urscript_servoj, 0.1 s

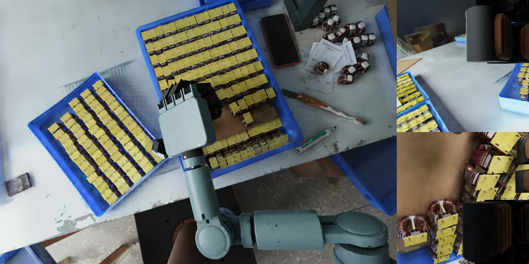R joints 112 -105 4 54 -73 -81 -113, 406 -125 86, 10 -54 -84, -89 33 -32, 46, tips -73 -72 109, -82 -129 117, -58 -139 115, -14 -81 62, 5 -92 53. L joints -94 -51 -125 79 -104 -132 -17, 362 422 170, 93 0 -37, 0 -100 -1, 147, tips -81 47 121, -118 211 87, -92 222 82, -12 82 61, 8 92 53. Camera 251 -91 594, 20 -6 -98, -28 -96 0
servoj([1.9558, -1.8352, 0.0767, 0.9470, -1.2787, -1.4201, -1.9677]) # right
rq_move(173) # right
set_thumb([-0.073, -0.072, 0.109]) # right
set_index([-0.082, -0.129, 0.117]) # right
set_middle([-0.058, -0.139, 0.115]) # right
set_ring([-0.014, -0.081, 0.062]) # right
set_little([0.005, -0.092, 0.053]) # right
servoj([-1.6445, -0.8923, -2.1898, 1.3805, -1.8189, -2.2983, -0.2997]) # left
rq_move(1) # left
set_thumb([-0.081, 0.047, 0.121]) # left
set_index([-0.118, 0.211, 0.087]) # left
set_middle([-0.092, 0.222, 0.082]) # left
set_ring([-0.012, 0.082, 0.061]) # left
set_little([0.008, 0.092, 0.053]) # left

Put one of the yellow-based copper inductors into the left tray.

servoj([1.9512, -1.8348, 0.0768, 0.9538, -1.2767, -1.4208, -1.9682]) # right
rq_move(172) # right
set_middle([-0.058, -0.138, 0.114]) # right
